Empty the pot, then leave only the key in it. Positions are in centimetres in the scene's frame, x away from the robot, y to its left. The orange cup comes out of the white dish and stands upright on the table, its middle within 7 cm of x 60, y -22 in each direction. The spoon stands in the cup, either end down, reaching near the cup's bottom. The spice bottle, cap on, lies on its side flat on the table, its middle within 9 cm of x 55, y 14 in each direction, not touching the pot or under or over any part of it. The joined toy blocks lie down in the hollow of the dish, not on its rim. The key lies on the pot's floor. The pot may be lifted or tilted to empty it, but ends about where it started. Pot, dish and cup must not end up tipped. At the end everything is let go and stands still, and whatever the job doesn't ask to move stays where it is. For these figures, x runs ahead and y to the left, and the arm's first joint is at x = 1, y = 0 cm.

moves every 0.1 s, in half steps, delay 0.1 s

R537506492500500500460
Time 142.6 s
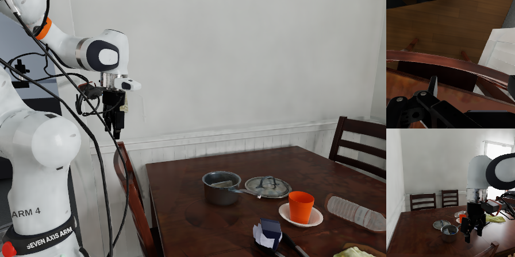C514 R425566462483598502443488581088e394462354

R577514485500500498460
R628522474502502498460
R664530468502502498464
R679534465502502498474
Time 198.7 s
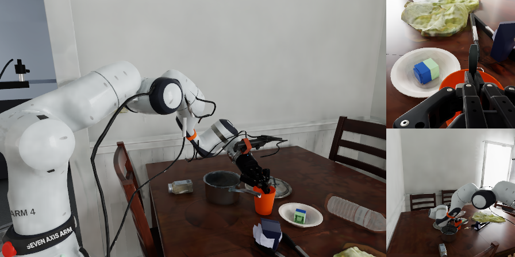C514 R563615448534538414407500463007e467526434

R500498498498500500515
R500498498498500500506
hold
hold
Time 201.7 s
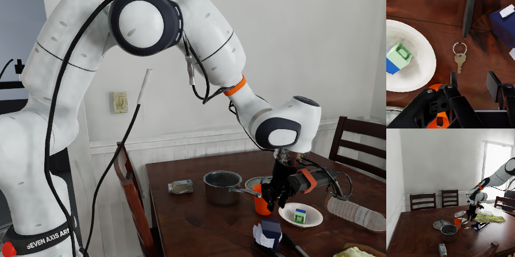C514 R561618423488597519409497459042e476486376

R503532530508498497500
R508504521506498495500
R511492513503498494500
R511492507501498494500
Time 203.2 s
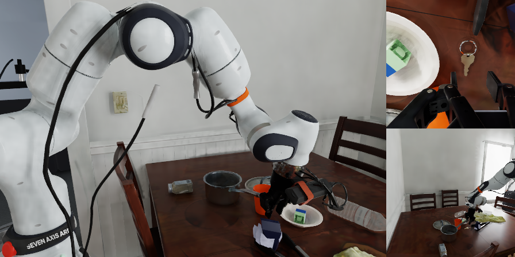C514 R561625428489597523409500458042e480490375

R500498496
R500498496
hold
hold
hold
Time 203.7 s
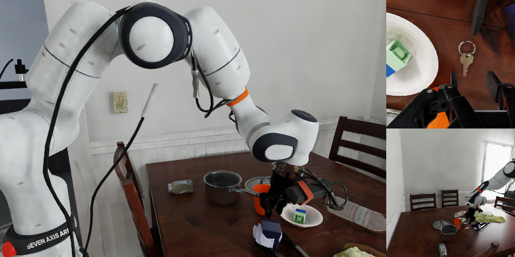C514 R561624427489597523409500458042e480490375

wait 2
R503522508
R508542515
R506552518
R506556518
R508554517
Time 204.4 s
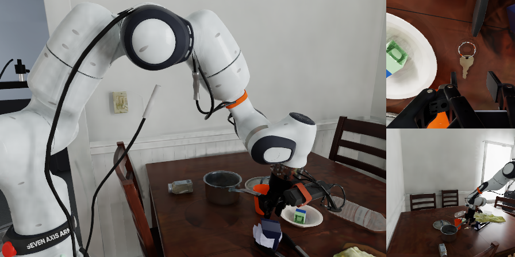C514 R560628428489597522409500458042e480491376

R509550513
R507544511
R505540512
R507530509
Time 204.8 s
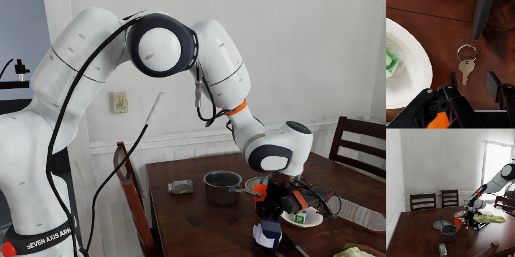C514 R559633429489597523409500458042e482494377

R509522507
R511516505
R511514505
R511512505
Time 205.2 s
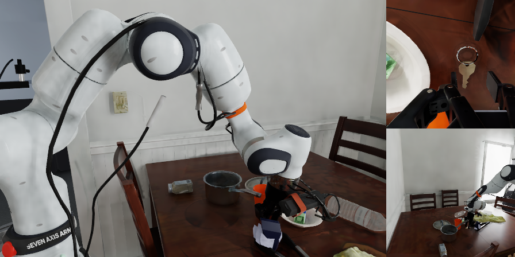C514 R558635430489597523409500458042e483495377

R511510505
R508506503
R506502503
hold
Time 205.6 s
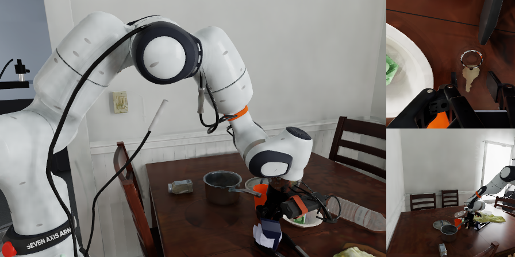C514 R559637430489597523409500458042e484497377

R498498504
R496496502
R496496502
R496496500
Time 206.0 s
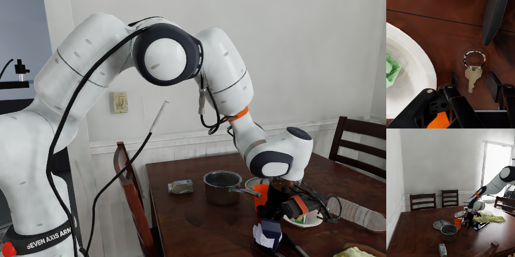C514 R560637430490597523409500458042e484497377

R496498498
R496498498
R496498498
R496498498
R496498498
R496498498
R496498498
R496498496
R498498496
R496498496
R496498498
R496498498
R496498498
R498502498
R498506498
R498508498
R500512500
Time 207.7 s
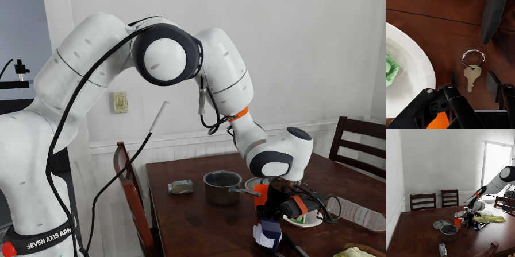C514 R560637430489597523409500458042e484497377

R502514500
R504516500
R504518500
R506520499
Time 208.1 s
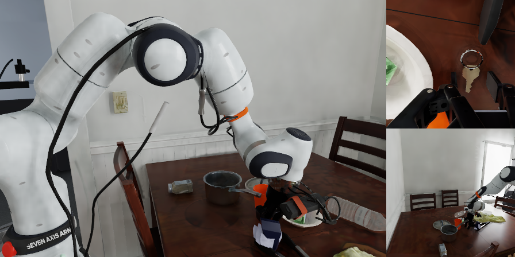C514 R559637430489597523409499458042e485497377

R506522499
R500500500
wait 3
R500502500500500500460
R500504500500500500460
R500504500500500500460
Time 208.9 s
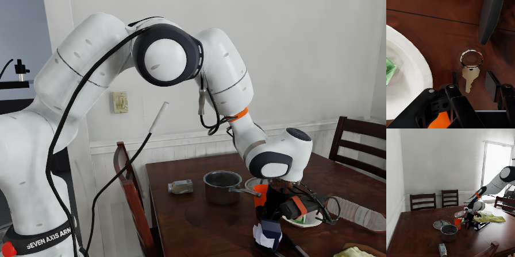C514 R559637430489597523409499458035e485497377

R498506498500500500470
R506486495500500500479
R512464495500500500480
R527418491500500500480
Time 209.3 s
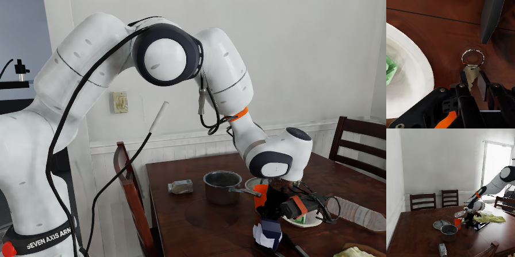C514 R559637430489597523409500458020e484496377

R541376490
R555338489498500500490
R561318488
R543318512496502498490
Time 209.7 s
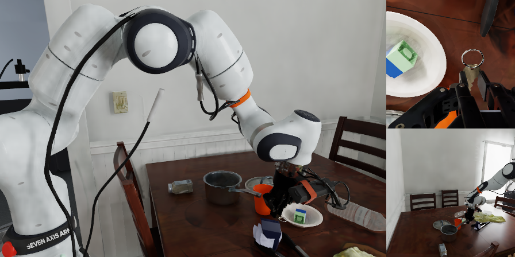C514 R564622428489597522409500458020e480491376

R526324536496502498490
R476378581
R435426615496500500490
R401476638496500500490
